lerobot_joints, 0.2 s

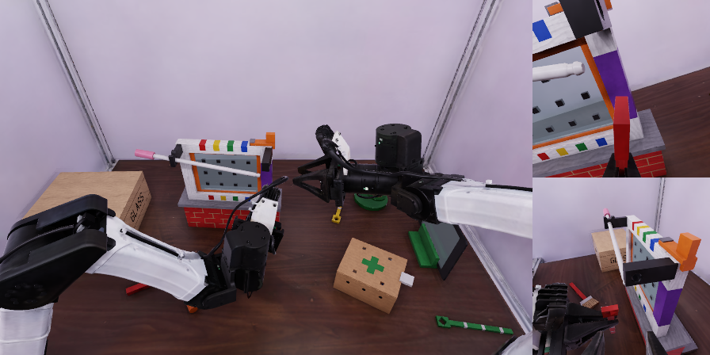R joints 31 86 57 15 -40 -10, 324 -80 269, 31 93 -19, 95 -32 1, 33. L joints -68 118 64 48 -62 11, 324 6 174, 99 -10 -5, -11 -95 -29, 6. Camera -158 -20 663, 77 2 -64, 2 -100 -1
{"right_j1.pos": 31.3, "right_j2.pos": 86.3, "right_j3.pos": 57.2, "right_j4.pos": 14.5, "right_j5.pos": -39.5, "right_j6.pos": -9.5, "right_grip.pos": 36, "left_j1.pos": -67.6, "left_j2.pos": 118.0, "left_j3.pos": 63.6, "left_j4.pos": 47.7, "left_j5.pos": -61.5, "left_j6.pos": 10.8, "left_grip.pos": 7}

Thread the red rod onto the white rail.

{"right_j1.pos": 31.3, "right_j2.pos": 86.3, "right_j3.pos": 57.2, "right_j4.pos": 14.5, "right_j5.pos": -39.5, "right_j6.pos": -9.5, "right_grip.pos": 37, "left_j1.pos": -66.1, "left_j2.pos": 119.7, "left_j3.pos": 67.3, "left_j4.pos": 45.5, "left_j5.pos": -59.7, "left_j6.pos": 3.4, "left_grip.pos": 0}
